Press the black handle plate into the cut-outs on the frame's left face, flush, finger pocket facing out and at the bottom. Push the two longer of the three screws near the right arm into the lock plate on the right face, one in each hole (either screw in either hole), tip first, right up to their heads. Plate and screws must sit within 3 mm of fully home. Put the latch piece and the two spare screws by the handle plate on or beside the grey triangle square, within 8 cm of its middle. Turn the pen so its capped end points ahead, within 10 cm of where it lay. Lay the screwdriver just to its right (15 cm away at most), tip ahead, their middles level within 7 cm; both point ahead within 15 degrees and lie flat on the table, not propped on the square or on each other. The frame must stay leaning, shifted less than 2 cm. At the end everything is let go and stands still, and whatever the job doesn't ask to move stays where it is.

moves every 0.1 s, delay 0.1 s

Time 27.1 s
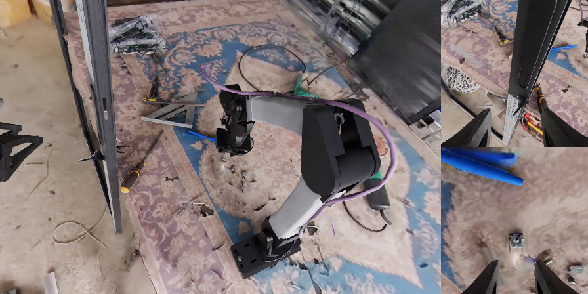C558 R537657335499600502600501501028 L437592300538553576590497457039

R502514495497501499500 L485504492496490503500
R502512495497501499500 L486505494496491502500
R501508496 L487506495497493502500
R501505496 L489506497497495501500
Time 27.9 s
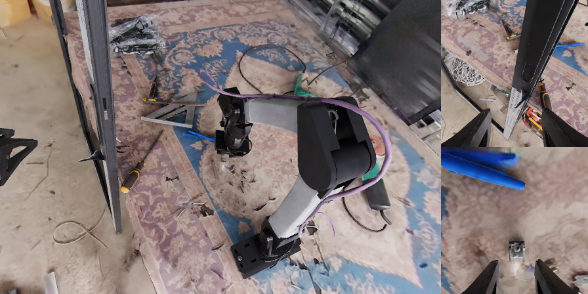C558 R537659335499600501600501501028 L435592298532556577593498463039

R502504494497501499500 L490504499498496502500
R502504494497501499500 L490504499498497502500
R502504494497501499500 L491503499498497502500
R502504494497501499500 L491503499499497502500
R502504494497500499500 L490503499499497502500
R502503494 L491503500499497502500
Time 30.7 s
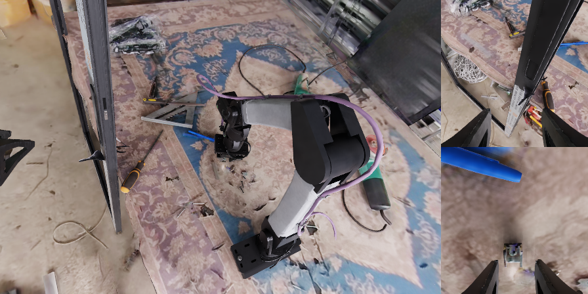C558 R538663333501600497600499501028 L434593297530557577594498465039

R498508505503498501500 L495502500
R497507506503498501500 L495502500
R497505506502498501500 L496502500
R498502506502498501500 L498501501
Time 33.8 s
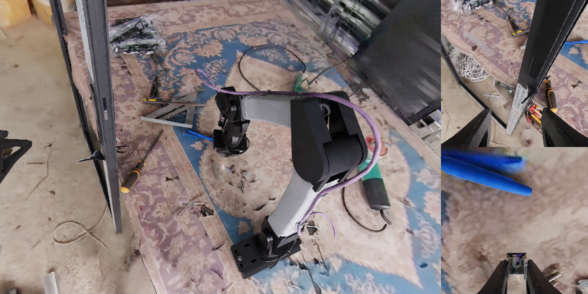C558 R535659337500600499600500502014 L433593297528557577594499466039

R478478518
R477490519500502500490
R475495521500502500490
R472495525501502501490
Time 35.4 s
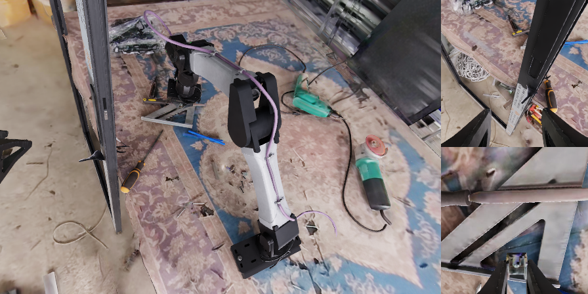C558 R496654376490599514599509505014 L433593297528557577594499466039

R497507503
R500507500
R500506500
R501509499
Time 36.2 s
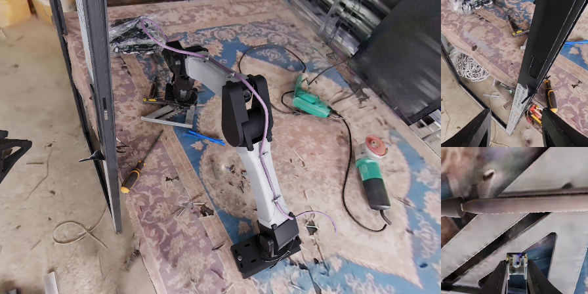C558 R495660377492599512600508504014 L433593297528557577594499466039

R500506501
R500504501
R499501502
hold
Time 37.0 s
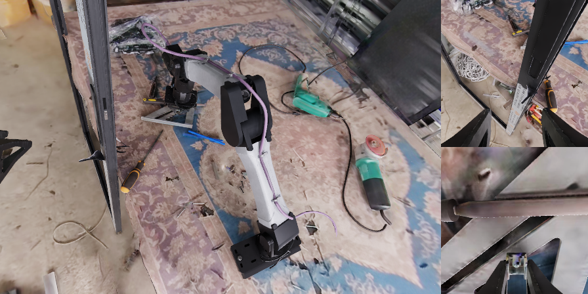C558 R495662377492599512600508504014 L433593297528557577594499466039

R500499501
hold
hold
R500499501500500500514
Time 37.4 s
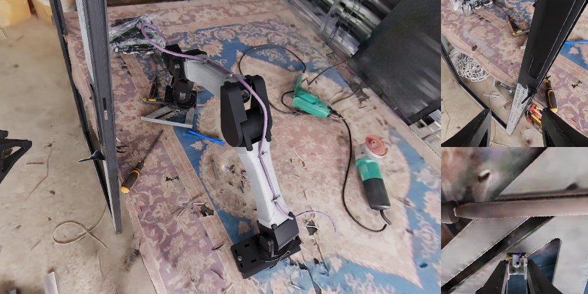C558 R495662377492599513600508503014 L433593297528557577594499466039

R500499500500500500513
R500499500500500500511
hold
hold
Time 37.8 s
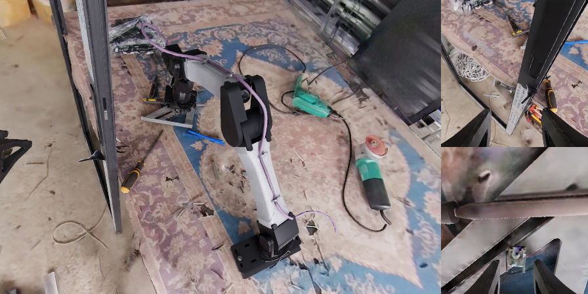C558 R495662377492599513600508502026 L433593297528557577594499466039

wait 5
R501490500
R501482500
R500465501
R501452500
R505454496499504501500
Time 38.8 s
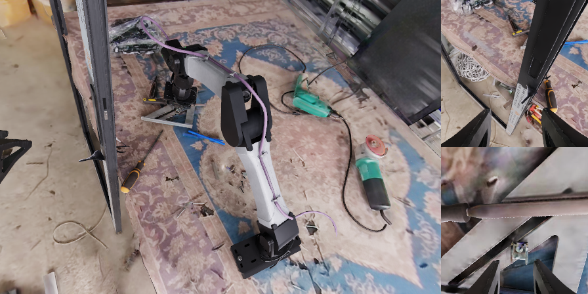C558 R494657378491599514600509503026 L433593297528557577594499466039

R511464490496508500500
R519481482492515501500
R520483482493521503500
R520483483494525505500
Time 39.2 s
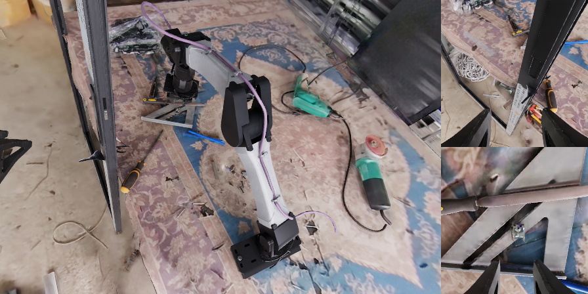C558 R495651376493599511600507495026 L433593297528557577594499466039

R520481488496527507500
R518481492498528508500
R516483492498528509500
R515484492498529509500
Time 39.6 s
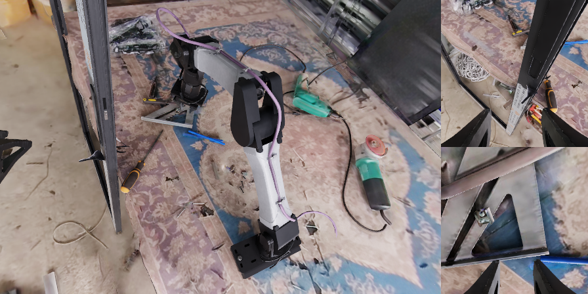C558 R503651370495600505595506470026 L433593297528557577594499466039

R514484492498529509500
R514484492498529509500
R514485491498529509500
R514485491498528509500
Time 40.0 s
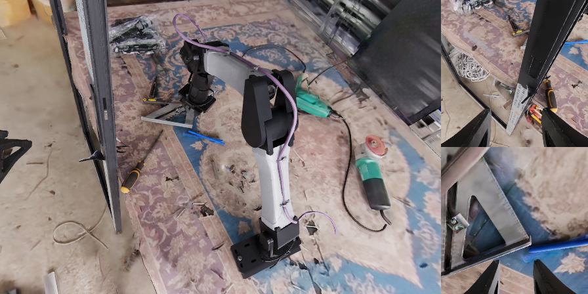C558 R508652367492600503583508445026 L433593297528557577594499466039

R514486491498528509500
R515486492498529509500
R515487491498529508500
R515487491498529508500
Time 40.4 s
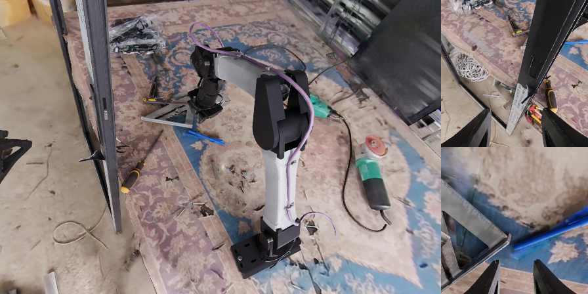C558 R513652363489599501564508424026 L433593297528557577594499466039

R514488491497528508500
R514488490497528508500
R515488490497528508500
R516489489497529508500
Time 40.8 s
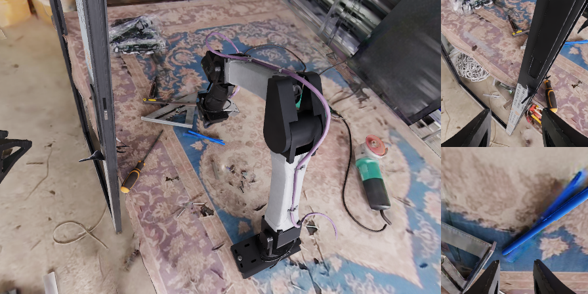C558 R519652359485599499541506409026 L433593297528557577594499466039

R515489490497529508500
R515490490497528508500
R515490490497528508500
R513493489497526507500
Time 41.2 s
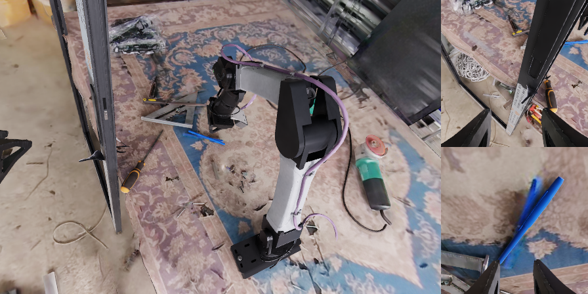C558 R525653356482598499515502401026 L433593297528557577594499466039

R512496490497525507500
R507502494499518506500
R504506497500512505500
R501507500501507504500
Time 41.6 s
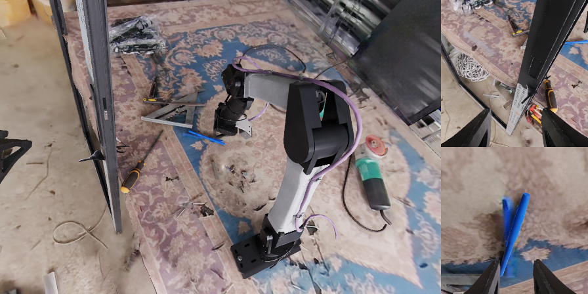C558 R529655352479598500493498400026 L433593297528557577594499466039

R500505500501505504500
R501504500501504504500
R501506498500503503500
R501507497500502503500
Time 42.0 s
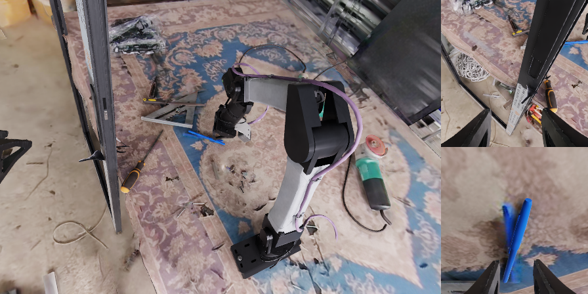C558 R529658353478597502489500401026 L433593297528557577594499466039

R501508497
R501509496
R501508496
R502507495498501502500
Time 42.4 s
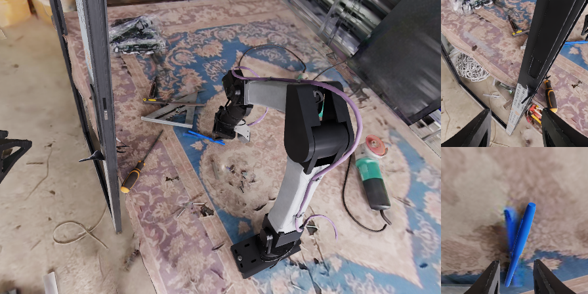C558 R528659353477597504488501401026 L433593297528557577594499466039

R502505495497501501500
R502504494497501501500
R502503494497501501500
R502502495
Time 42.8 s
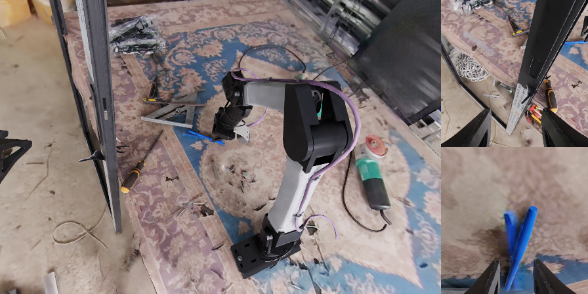C558 R528660353477597504488501401026 L433593297528557577594499466039

R502501495
R502501495
R502501495
R502501495
R502501495
R502501495
R502501495
R501502495
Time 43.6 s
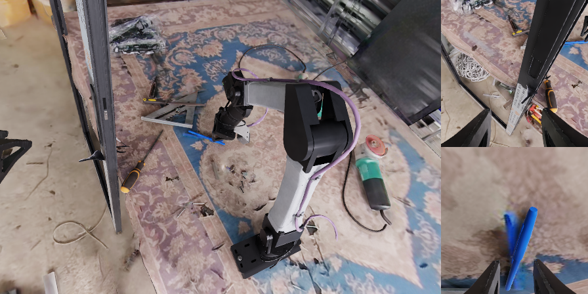C558 R529660354476597504487501401026 L433593297528557577594499466039

R501501495
R500501497
R500500498
hold
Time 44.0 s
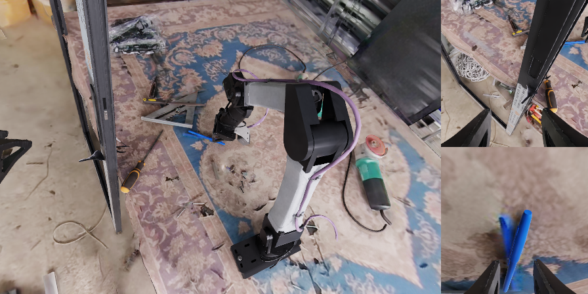C558 R529661353476597502487499401026 L433593297528557577594499466039

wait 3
R501504499499498494500
R501508499499496488500
R502511500499497488500
R501511503501497490500
R503506509502499494500
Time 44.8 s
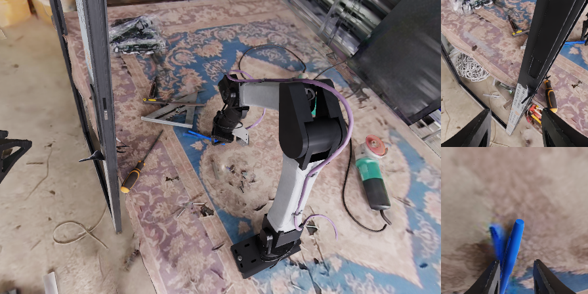C558 R529664351482598498489497401026 L433593297528557577594499466039

R504503514502499496500
R503501515503499497500
R502499515503499497500
R504500514502499497500
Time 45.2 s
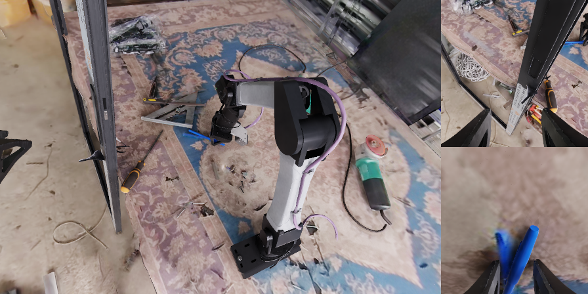C558 R529665352484599498490496401026 L433593297528557577594499466039

R504499516502499497500
R505499516502499498500
R505500511502498498500
R504500508502498498500
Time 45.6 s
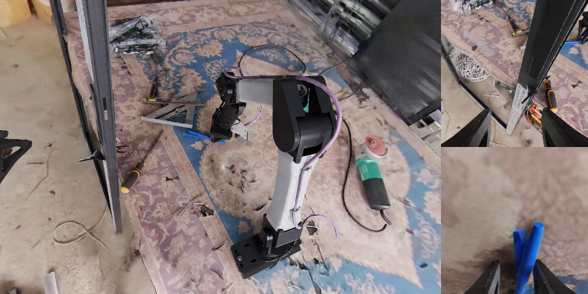C558 R529665355485599499489497401026 L433593297528557577594499466039

R503500506502498497500
R503499506502498497500
R503499506502498497500
R503499506502498497500
R503500506502498498500
R503500506502498498500
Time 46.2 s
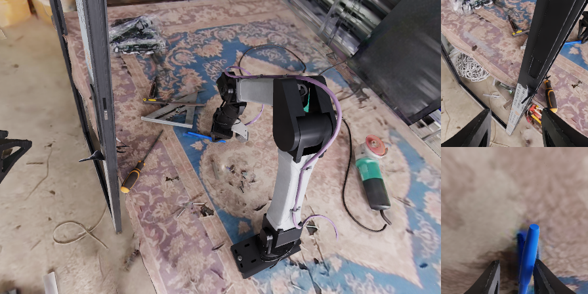C558 R530665356485599499489497401026 L433593297528557577594499466039

R502500505
R502499505
R502499505
R502500505
R502499505
R502499505
R502499505
R502499505
R502499505
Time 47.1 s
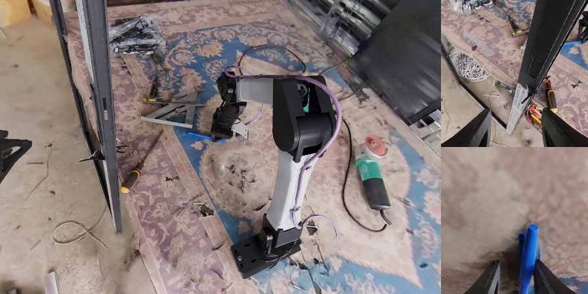C558 R530665356485599499489497401026 L433593297528557577594499466039

R501500504
R501500502
hold
R500500501500500500475
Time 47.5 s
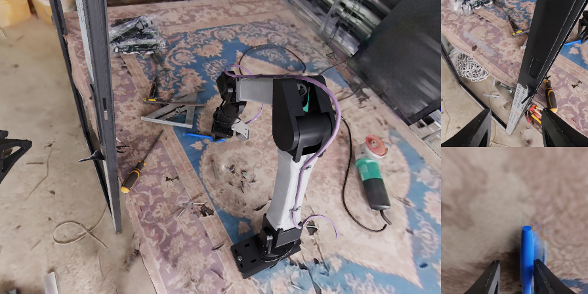C558 R530665357487599500490498400026 L433593297528557577594499466039

R500500501500500500475
R500500501500500500490
R500500501500500500493
R500500501500500500493
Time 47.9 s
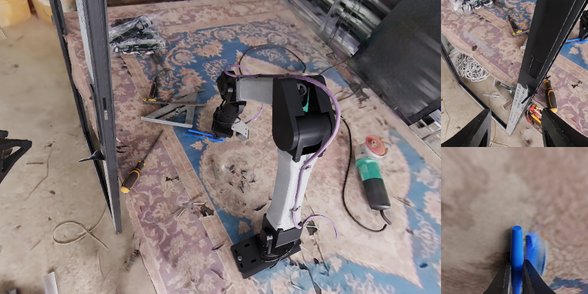C558 R530665357487599500490498400008 L433593297528557577594499466039

R500500501500500500493
hold
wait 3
R500488500
R500476500
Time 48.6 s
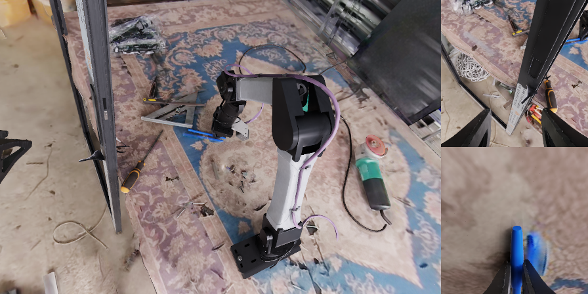C558 R530665357487599500490498400008 L433593297528557577594499466039

R500468500500495500493
R501463500501490500493
R502470500501482500493
R503477500502477501493
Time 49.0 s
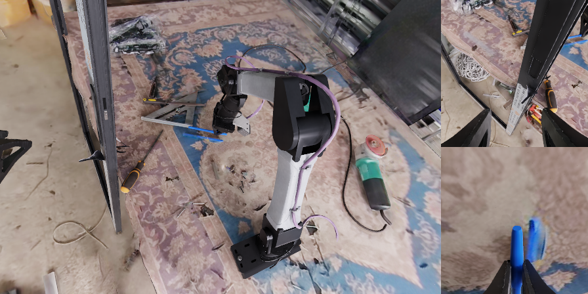C558 R530660358487599497496497400008 L433593297528557577594499466039

R503484499502473501493
R503489499501471501493
R501491500501470501493
R501495501500470501493
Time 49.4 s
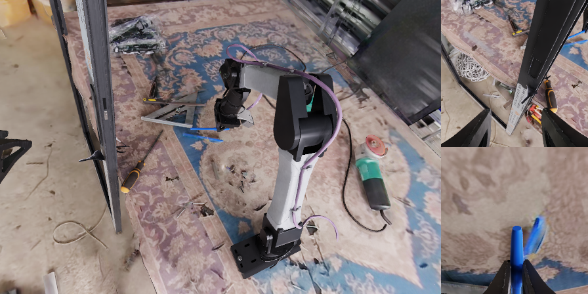C558 R531656359488599496520499402008 L433593297528557577594499466039

R502500499499470501493
R503502497498470500493
R502500498499470501493
R502499499499469501493
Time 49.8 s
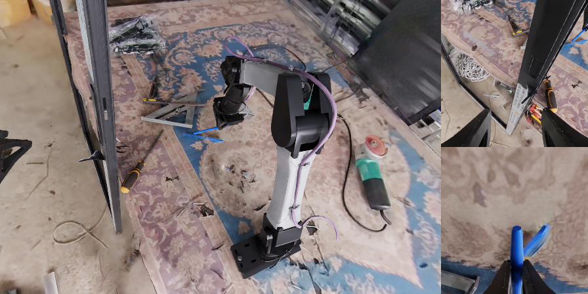C558 R532656360489599493547499412008 L433593297528557577594499466039

R502499500500469501493
R503499500499470500493
R503500499499470500493
R503500500499470500493
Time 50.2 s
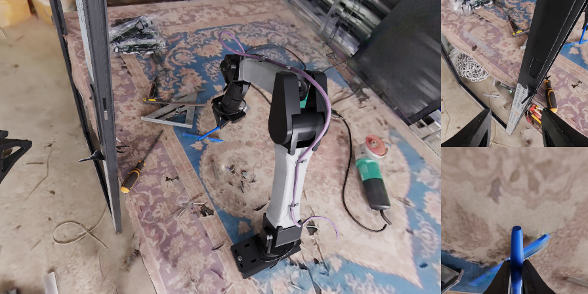C558 R532656361491599490570499429008 L433593297528557577594499466039

R503500499499470500493
R504499500499470500493
R503499500500469500493
R503499500500469500493
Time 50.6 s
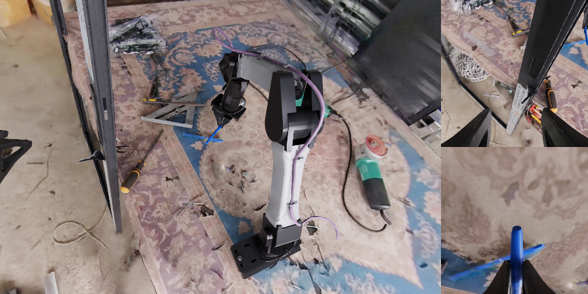C558 R533656362494599487587499451008 L433593297528557577594499466039

R503500500499469500493
R503500501499470500493
R502500501499470500493
R502500500499470500493
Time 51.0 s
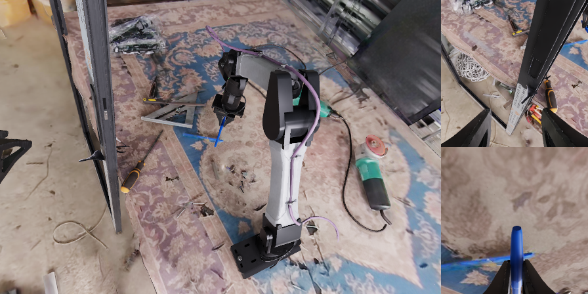C558 R535656363498599486598499478008 L433593297528557577594499466039

R501500500499469501493
R501500500499469501493
R501500500499469501493
R501500501499469500493
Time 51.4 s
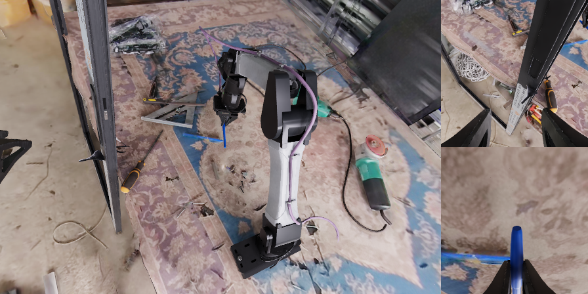C558 R536656364502599486600499507008 L433593297528557577594499466039

R500504501499473500493
R499508501499476501493
R498513499499483501493
R497515499500488501493
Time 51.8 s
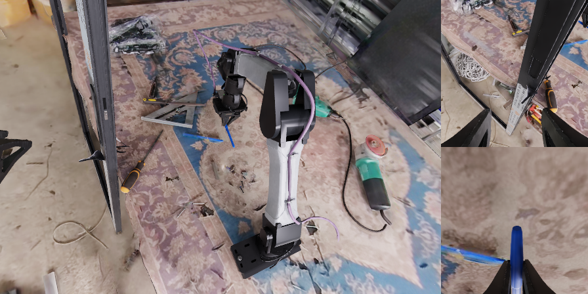C558 R537657365505599486595499531008 L433593297528557577594499466039

R496516500501493501493
R495516499500495501493
R495514499500497501493
R495513499
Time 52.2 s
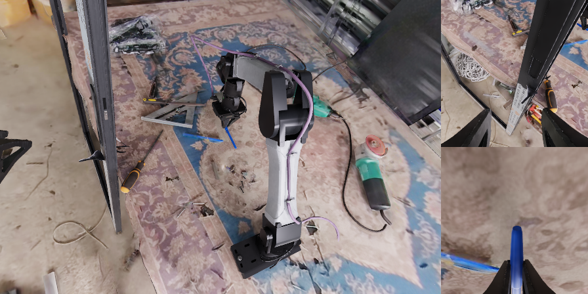C558 R538660365506599486593499537008 L433593297528557577594499466039

R495513498
R495513498
R495513497
R495510497
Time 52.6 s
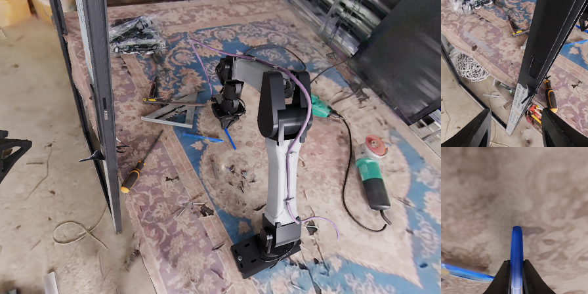C558 R538663365506599486592499538008 L433593297528557577594499466039

R495507497
R495505497
R495505497
R495505497
